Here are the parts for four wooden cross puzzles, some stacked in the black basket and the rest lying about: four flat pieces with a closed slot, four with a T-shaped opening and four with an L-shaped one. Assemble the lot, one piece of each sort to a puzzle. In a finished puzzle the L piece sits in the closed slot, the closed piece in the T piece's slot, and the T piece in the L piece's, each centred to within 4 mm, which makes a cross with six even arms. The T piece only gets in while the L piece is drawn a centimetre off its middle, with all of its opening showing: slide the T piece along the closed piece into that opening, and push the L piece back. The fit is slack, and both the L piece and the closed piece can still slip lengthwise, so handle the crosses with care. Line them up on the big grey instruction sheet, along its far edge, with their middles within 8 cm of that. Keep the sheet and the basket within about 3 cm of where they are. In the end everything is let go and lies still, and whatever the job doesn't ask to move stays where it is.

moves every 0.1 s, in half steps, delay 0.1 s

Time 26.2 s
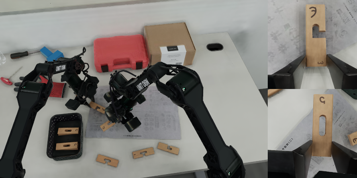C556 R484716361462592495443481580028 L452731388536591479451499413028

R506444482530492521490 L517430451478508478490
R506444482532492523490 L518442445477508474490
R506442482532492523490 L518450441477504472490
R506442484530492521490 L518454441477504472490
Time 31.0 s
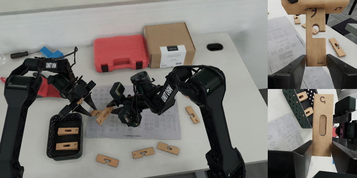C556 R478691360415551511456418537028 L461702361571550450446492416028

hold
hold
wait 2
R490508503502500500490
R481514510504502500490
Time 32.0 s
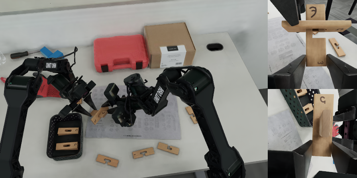C556 R472696363415551513456418536028 L461702361571550450446492416028

R483512510
R483512510
R489508507
R491506507
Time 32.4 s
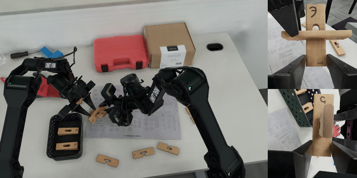C556 R470698365415551512456418536028 L460703361570551450446492416028

R489506507 L504498498
R489506509 L506498499
R489506505
R491504507
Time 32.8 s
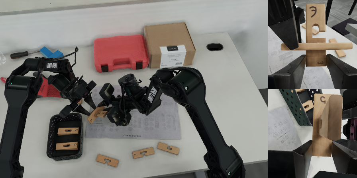C556 R468700366415551513456418536028 L461702361571550450446492416028

R493506505
R496504504
hold
hold
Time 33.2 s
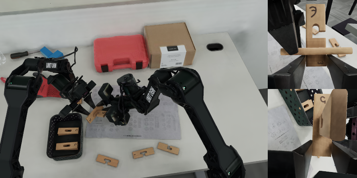C556 R467701367415551513456418536028 L461702361571550450446492416028

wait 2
R500500500500500500516
R500500500500500500516
R500500500500500500514
hold
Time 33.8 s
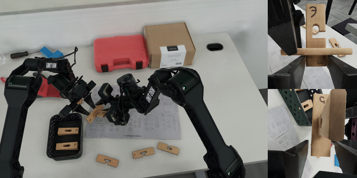C556 R467701367415551513456418536041 L461702361571550450446492416028

hold
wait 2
R517486496 L486502497495492510490
R535474491 L473504493488482519490
R554472481492504497500 L465506490486474523490
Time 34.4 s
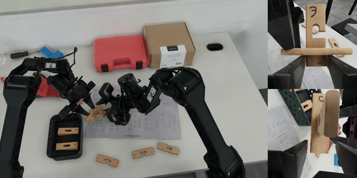C556 R467700367415551513456418536043 L461702360570551450447490416028

R561472472484506494500 L467506491486472523490
R540484480488504497500 L480504494490482515490
R520502478480508494500 L484504494490482515490
R513514471471514489500 L481504492488476517490
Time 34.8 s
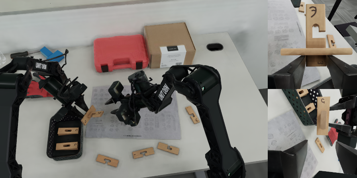C556 R477694363417554512456422544043 L454703359570557457466474410028

R512520465465518484500 L479506490484470520490
R507524467465518484500 L482508494484468520490
R503526468467518485500 L491506493484468519490
R501528468467520485500 L497506494484466519490
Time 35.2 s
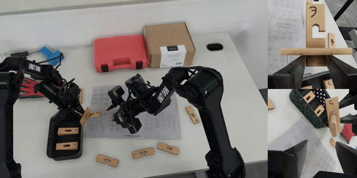C556 R479698356423564508455438565043 L451704357569563465489462408028

R501526468470522483500 L503506494486466517490
R501526468470522483500 L507506495486466515490
R501528466470522481500 L511506495487466513490
R501528466472522481500 L513506493485464513490
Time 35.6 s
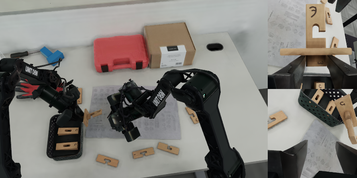C556 R479703350432574504460459582043 L452706356568569475515454413028

R503530466474524479500 L519506494485464511490
R503530466474526477500 L520506496485464511490
R501530466476526478500 L512502497491478505490
R502530464478526478500 L504500498498492502490
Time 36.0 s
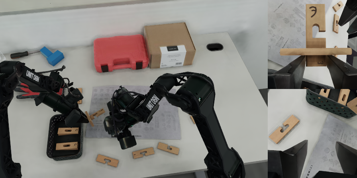C556 R480708344443582501469477592043 L455707355568572484537448423028

R504530464480528476500
R504532464482528476500
R502532464484530476500
R502532462486530475500
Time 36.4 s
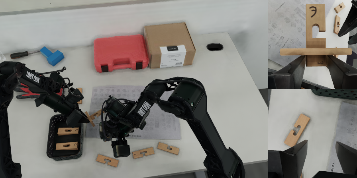C556 R480715336458591499488496599043 L455707355567572485540448425028

R502530462488530475500
R504532464490532475500
R503530466494530477500
R503526470496526480500
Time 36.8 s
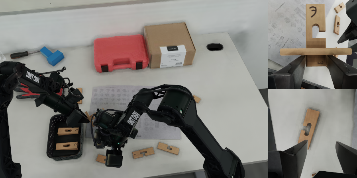C556 R481721328475597500509503600043 L455707355567572486540448425028

R503522474498520482500
R501512486499510490500
R503510488501508492500
R503510488501510492500
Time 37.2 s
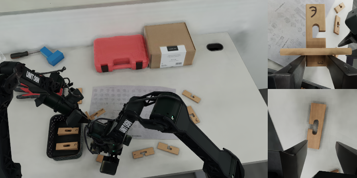C556 R481724324484599501521502598043 L455707355567572486540448425028

R501512486501510492500
R503510488499508494500
R503510490499508494500
R501508490501508494500
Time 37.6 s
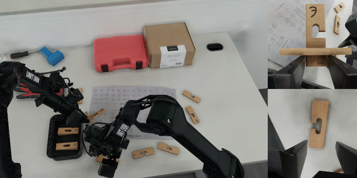C556 R481726322489599502527501596043 L455707355567572486540448425028

R501508492501508494500
R501506492501506494500
R500504496
hold
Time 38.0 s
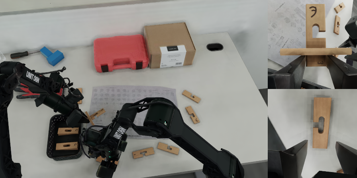C556 R481727320493600503532499595043 L455707355567572486540448425028

hold
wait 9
R502512500
R506522501
R504524500
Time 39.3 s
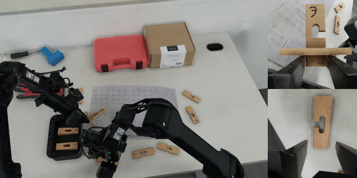C556 R482729320493600503532499595043 L455707355567572486540448425028

R502520500
R502510502
R500508502
R498510500
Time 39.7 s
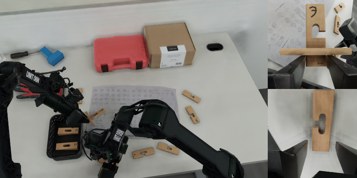C556 R483732320494600503532499595043 L455707355567572486540448425028

R498512502
R496510502
R498510502
R498508502
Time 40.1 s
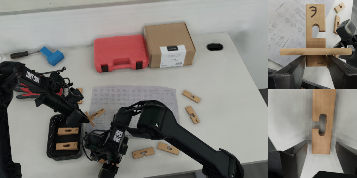C556 R483735320494600503532499595043 L455707355567572486540448425028

R498504500500498502460
R498500500500498502460
R500500500500500500470
R500500502500500500473
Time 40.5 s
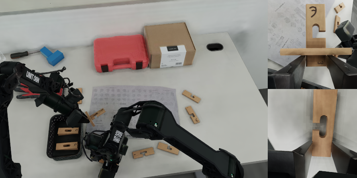C556 R482735320493600503531499595028 L455707355567572486540448425028

R500500502500500500473
R500500500500500500473
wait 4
R500480500
R500458500
R495436510512508505490
R486424519521516510490
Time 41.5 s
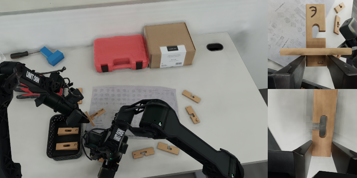C556 R482730320493600504532499595028 L455707355567572486540448425028

R483430524527520513490
R480442524526522517490
R483454524524522517490
R481458524524524519490
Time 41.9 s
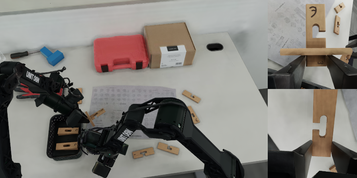C556 R479719324487597520543487590028 L455707355567572486540448425028

R481460524524524520490
R482460522524522520490
R482460522522522522490
R484460522520524522490
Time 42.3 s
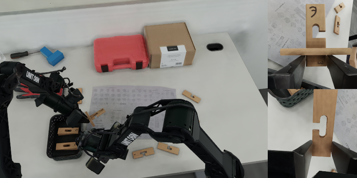C556 R475710329478588541560479577028 L455707355567572486540448425028

R483462524520524524490
R481462524520522526490
R481464528518522526490
R479466530518522526490
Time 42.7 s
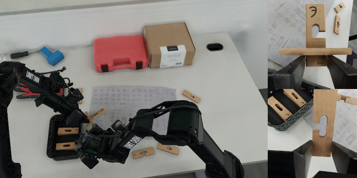C556 R472703334472577557574481564028 L455707355567572486540448425028

R479480530512516519490
R481494526507510513490
R488504523503506506490
R488502519501504506490
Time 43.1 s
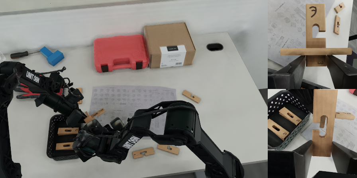C556 R468700339469569565582485555028 L455707355567572486540448425028

R491502513
R493500511502502504490
R493500511504502504490
R491500511
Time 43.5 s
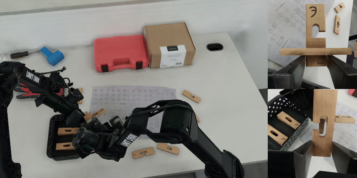C556 R467701342468568566584487553028 L455707355567572486540448425028

R493500511502502502490
R495500510
R496500504
hold
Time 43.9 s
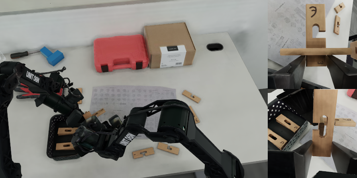C556 R466701344468567567584487552028 L455707355567572486540448425028

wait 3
R500504502
R499510506498500502490
R499512506
R497508508
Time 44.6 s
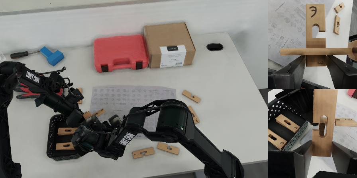C556 R465702344468567567585488552028 L455707355567572485540448425028

R500510502
R500510498
R501510494
R501508494
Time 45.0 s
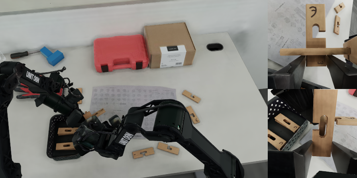C556 R465704345468567567585489552028 L455707355567572485540448425028

R501510494504500502490
R502512496508500505490
R502510502515500510490
R499508506521498512490
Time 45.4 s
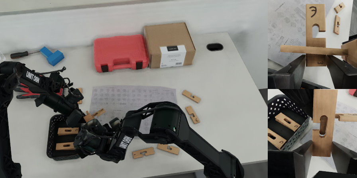C556 R465706344466564569585489552028 L455707355567572485540448425028

R497508508523496514490
R497508508523496512490
R499506508519498512490
R499502510511500507490
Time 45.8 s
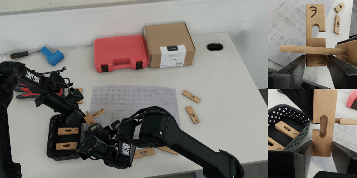C556 R464707345459549577585489552028 L455707355567573485540448425028

R497502512
R497500508
hold
hold
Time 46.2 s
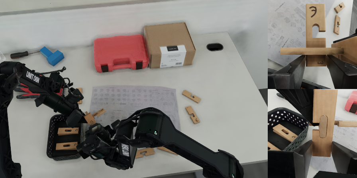C556 R464708347458545579585489552028 L455707355567572485540448425028

hold
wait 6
R503500506
R509500513
R512502517
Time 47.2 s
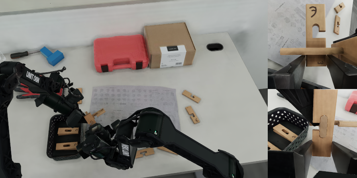C556 R464708348458546578585489552028 L455707355567572485540448425028

R510504517
R505502513
R503504510
R501506510
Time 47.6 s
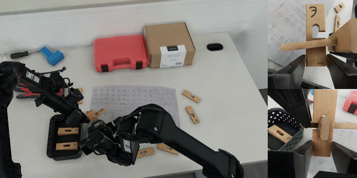C556 R466708351458546579585489552028 L455707355567572485540448425028

R499504506
R499504508
R497508508
R497504508
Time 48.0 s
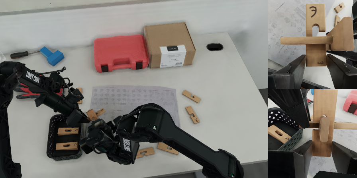C556 R466709352458546578585489552028 L455707355567572485540448425028

R497504506
R495506508
R497504506
hold
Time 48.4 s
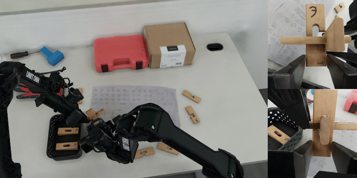C556 R465710353458546578585489552028 L455707355567572485540448425028

hold
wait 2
R495506508
R493508513
R493506513
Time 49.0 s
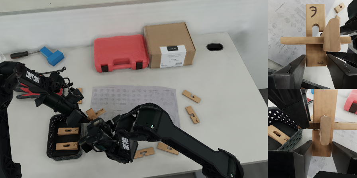C556 R464711354458546578585489552028 L455707355567572486540448425028

R495508510
R495504510
R495504510
R497504506
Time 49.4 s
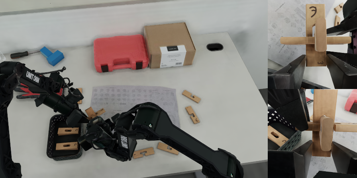C556 R464712356458546578585489552028 L455707355567572486540448425028

R502502504
R508500505
R512500505
R510500505
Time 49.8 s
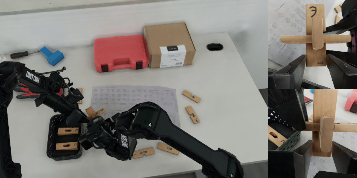C556 R464712357458546578585489552028 L455707355567573486540448425028

R504498502
hold
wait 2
R498500500500500500514
R500500500500500500514
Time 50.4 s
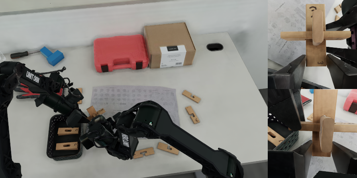C556 R465712357458546578585489552029 L455707355567572486540448425028

R498498500500500500513
R500500502
hold
hold
